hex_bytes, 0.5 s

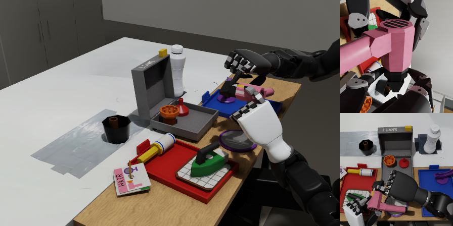R 164 389 847, -70 45 -56, -31 -89 -33, 35, tips 21 65 204, 17 121 203, 3 68 134, -20 76 137, -43 84 138. L 197 389 821, -25 -35 90, -39 -82 -42, 41, tips 5 81 186, 9 144 182, 20 97 133, 42 104 129, 65 111 125. Camera 578, 0 48 88, 100 -1 0

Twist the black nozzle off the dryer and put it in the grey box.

7387FD8387A781780FBDE8008008008008008008008008008008008008008008008117E280981F80C7F8A57800800800800800800800800800800800800800800800
